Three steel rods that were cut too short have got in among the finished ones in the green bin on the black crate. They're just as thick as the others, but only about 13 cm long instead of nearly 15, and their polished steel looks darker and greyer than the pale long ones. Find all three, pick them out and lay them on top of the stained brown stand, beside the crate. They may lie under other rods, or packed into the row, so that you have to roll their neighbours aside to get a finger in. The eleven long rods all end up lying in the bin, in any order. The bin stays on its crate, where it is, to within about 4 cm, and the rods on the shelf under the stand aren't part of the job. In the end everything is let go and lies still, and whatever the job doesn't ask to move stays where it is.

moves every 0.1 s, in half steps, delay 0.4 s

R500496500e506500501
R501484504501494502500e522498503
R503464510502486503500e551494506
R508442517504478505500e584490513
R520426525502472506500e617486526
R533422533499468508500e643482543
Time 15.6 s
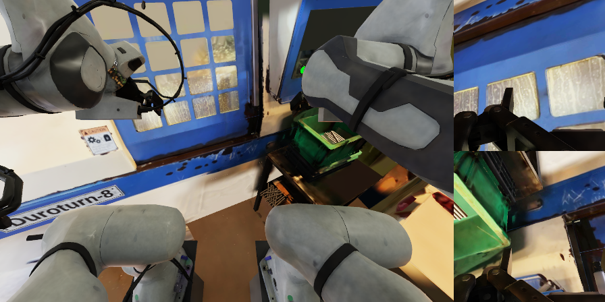C546 R563576364500588547400500501089e549532215 L431576366502589546400502500088e442530216

R553428545496466508500e659478564
R577446559492466506500e664474587
R601470574488468504500e663474611
R621500583481470502500e653476631
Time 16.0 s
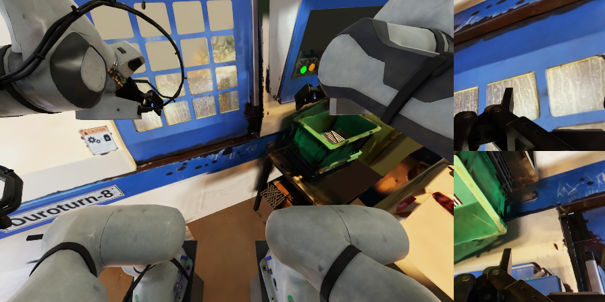C546 R565567366493586550401497490089e561532217 L431576366502589546400502500088e442530216

R635530592475474497500e641478649
R646558596471476492500e623482660
R649580597466480486500e602486666
R650596588464484480500e579488667
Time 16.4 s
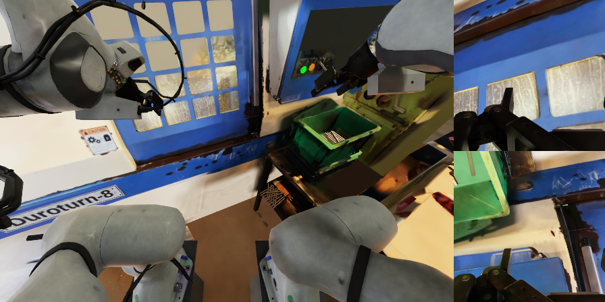C546 R581563376480587544404492472089e587531231 L431576366502589546400502500088e442530216

R647602578463486476500e557490661
R640600563463488473500e537490651
R634590548464490470500e519490638
R621572535465492469500e506488622
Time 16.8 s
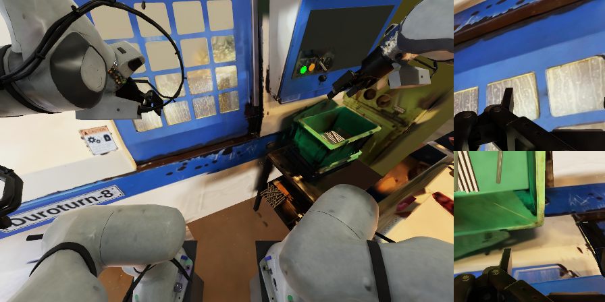C546 R602578389480594527407490464089e604531252 L431576366502589546400502500088e442530216

R605552524469494471500e497488604
R586530516475496474500e490486581
R563510506482496481500e487486555
R541496501489498486500e486484531
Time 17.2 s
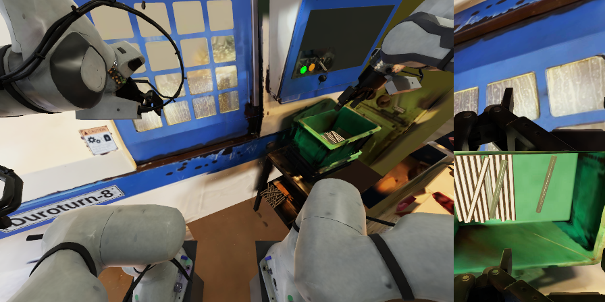C546 R621595397490599510408494461089e611532271 L431576366502589546400502500088e442530216

R526488495493498491500
R519486492495498491500
R515488493495498491500
R512490493497498492500
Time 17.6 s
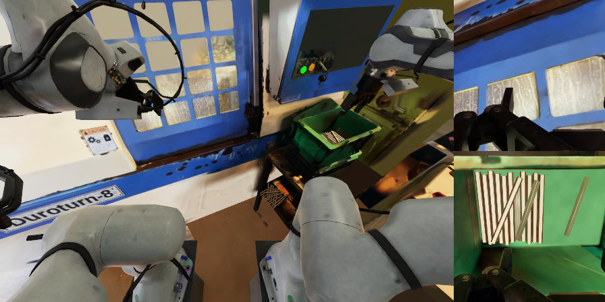C546 R628600400496600502408497460089e611532279 L431576366502589546400502500088e442530216

R511492494495498494500
R511492494495498494500
R511492494495498494500
R511490494497498492500
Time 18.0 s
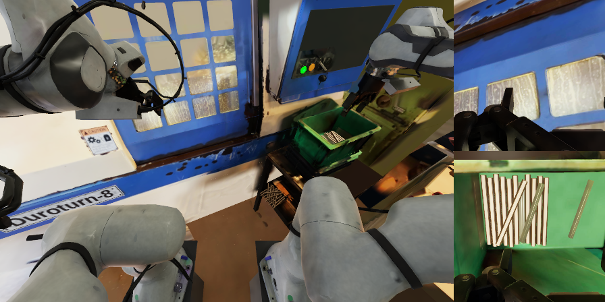C546 R629599399497600502408498460089e611532280 L431576366502589546400502500088e442530216

R509490495497498492500
R509492495498498494500
R508492497
R508494497
R508494497
R508494497
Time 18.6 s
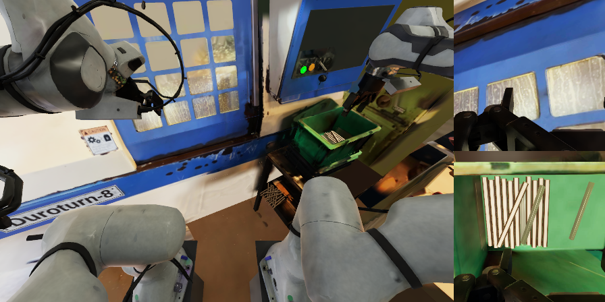C546 R629599399498600501408499460089e610531280 L431576366502589546400502500088e442530216

R508494497
R506494498
R503496498
hold
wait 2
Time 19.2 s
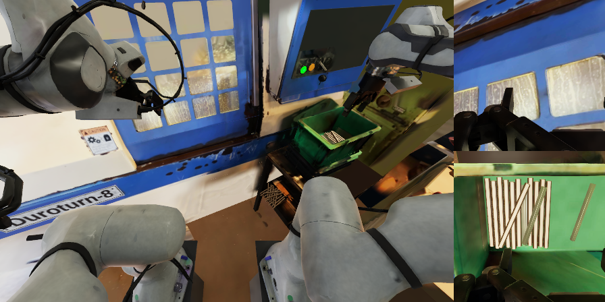C546 R630599399499600501408500460089e610531281 L431576366502589546400502500088e442530216

hold
R501530504500508500460
R503560508500518500460
R502558509500518500460
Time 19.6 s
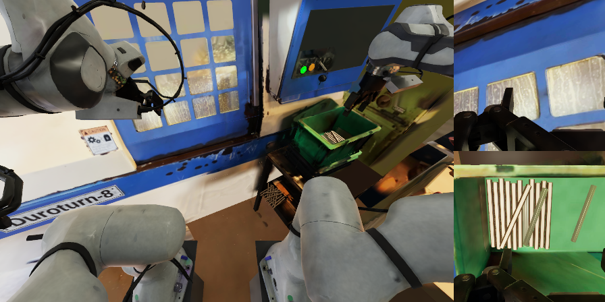C546 R630598399500600500408500460089e610531281 L431576366502589546400502500088e442530216

R497574515501524502460
R493582521503528500472
R492588522503530500482
R492596522504534502491
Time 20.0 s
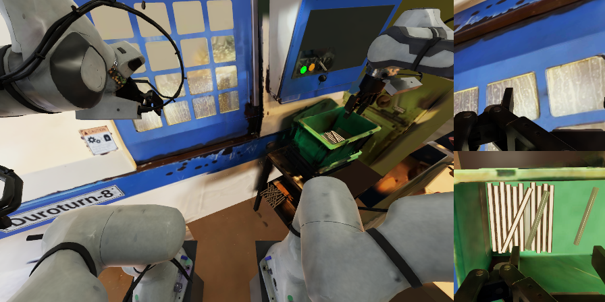C546 R632604398500600499407500464054e610531282 L431576366502589546400502500088e442530216

R489598521504536502500
R487596523505532503500
R483590524505524503500
R480580523506518505500
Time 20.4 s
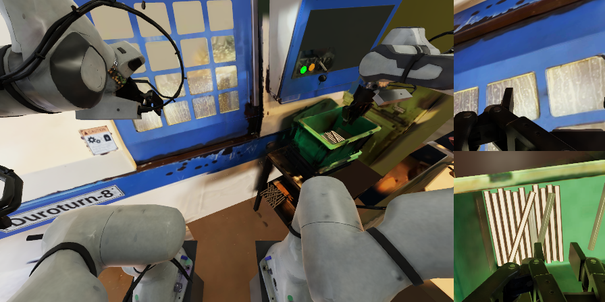C546 R633614400501600498403501475030e611533284 L431576366502589546400502500088e442530216

R477568523508514507500
R476550521508510507500
R475546520509508508500
R476542518507508509500
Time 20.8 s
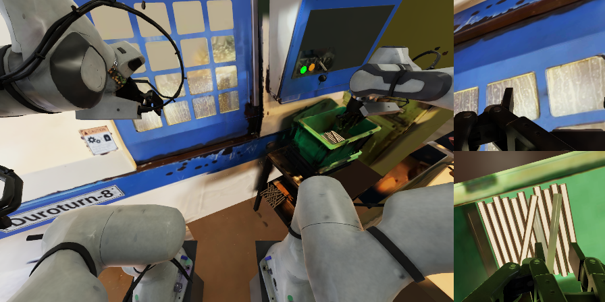C546 R634626401503600497401503486030e612534287 L431576366502589546400502500088e442530216

R476544518507508509500
R476544518507508509500
R475544520509508508500
R475542520509506508500
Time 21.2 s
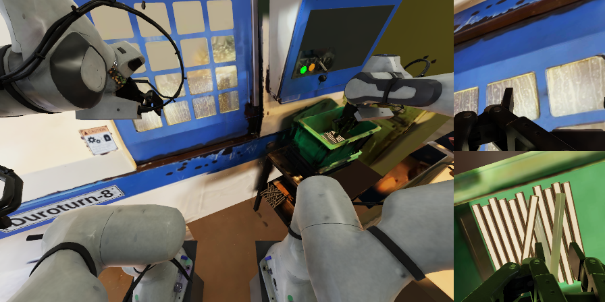C546 R634631401504600497401503487030e613536289 L431576366502589546400502500088e442530216

R475542520507506509500
R474536518507506509500
R475530520507508509500
R475526520509508508500
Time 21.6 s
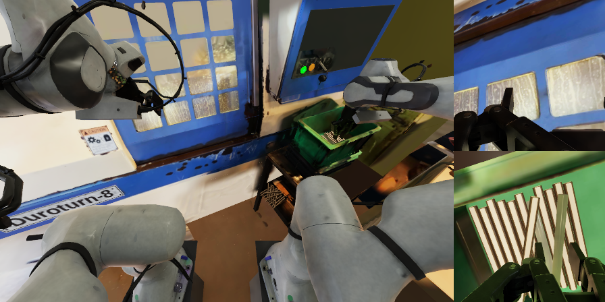C546 R634634401504600497401503488030e614537289 L431576366502589546400502500088e442530216

R476522518509508508500
R476522518509506508500
R475522517507506509500
R477522516507506509500
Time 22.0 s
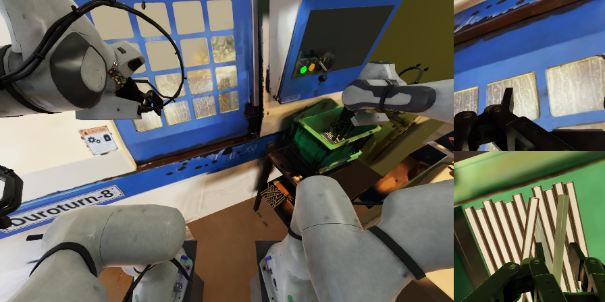C546 R634636401504600497401503488030e614538289 L431576366502589546400502500088e442530216

R477522516507506509500
R477522516507506509500
R475522517507506509500
R475522517507506509500
R478520514506506508500
R480518513505504506500
R481514512505504506500
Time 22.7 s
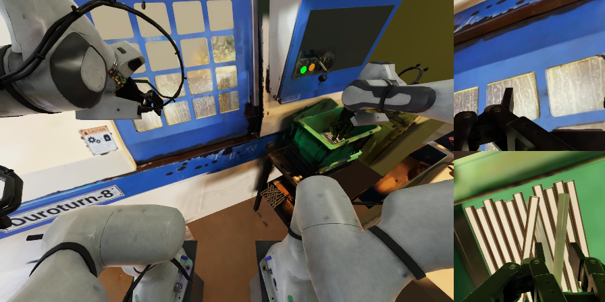C546 R634636402503600497401503488030e614538289 L431576366502589546400502500088e442530216

R481512512505504506500
R483512511505504506500
R483512511505504506500
R483512511505504506500
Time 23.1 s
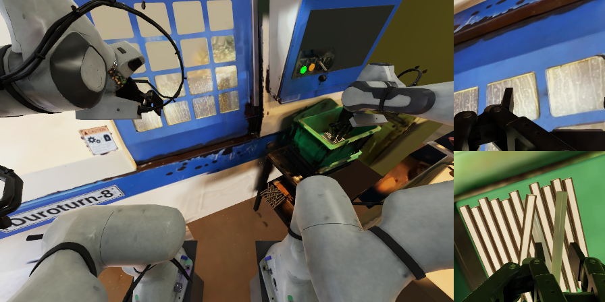C546 R633637402502600498401502489030e615539289 L431576366502589546400502500088e442530216

R483512511505504506500
R483512511505504506500
R483512511504504505500
R486508508504502505500
R491502505
R495498504
R498496501
R498494501
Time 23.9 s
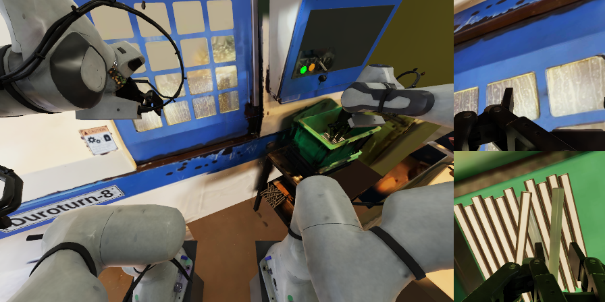C546 R632639403500600499400500490030e616540289 L431576366502589546400502500088e442530216

R500494500
R500494500
R500494500
R500494500
R500494500
R500496500
hold
R502498496
R502500496
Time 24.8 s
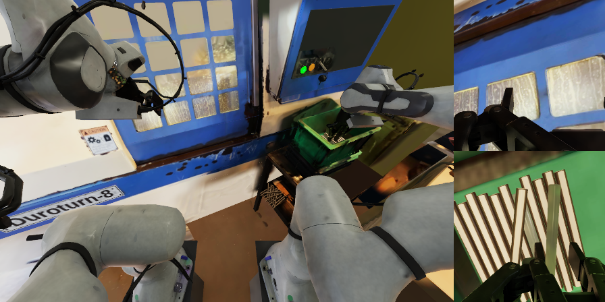C546 R631639404500600500400500490030e617541289 L431576366502589546400502500088e442530216

R502500496
R503508495
R505518494
R504524492
R502532493
R501532494
R501532494
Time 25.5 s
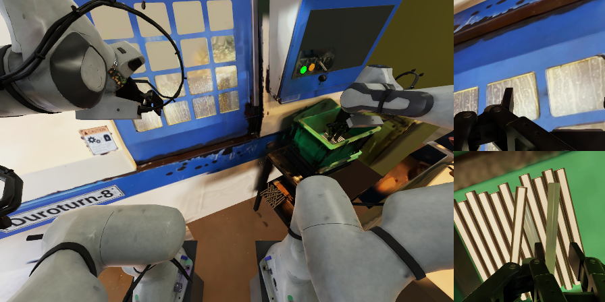C546 R631639404500600500400500490030e617542289 L431576366502589546400502500088e442530216

R499528496
R500526497
R500522497
R500520497
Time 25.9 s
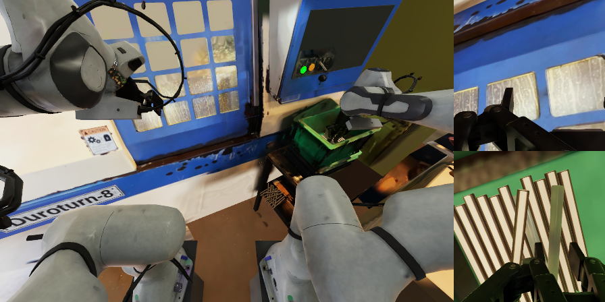C546 R632642404499600500400499490030e618543289 L431576366502589546400502500088e442530216

R500520497
R500520497
R500520497
R500520497
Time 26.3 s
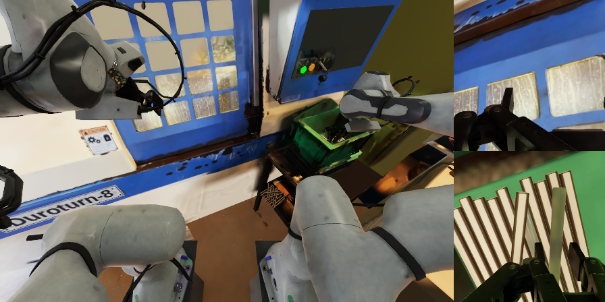C546 R632644404499600501400499491030e618544289 L431576366502589546400502500088e442530216

R499520498499500498470
R499520498499500498470
R499520498499500498471
R495520494497500500485
R497520492497500500489
R497520492497500500489
R497520492497500500489
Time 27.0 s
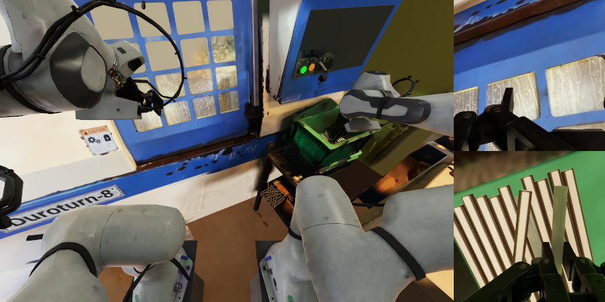C546 R632644404500600501400500491012e618544289 L431576366502589546400502500088e442530216

R497520492
R497520492
R497520492
R497520492
R497506492
R497490492
R497472492
R498454491
R498434491
R500418487
R502426483
R504442482
R504458482493500501490
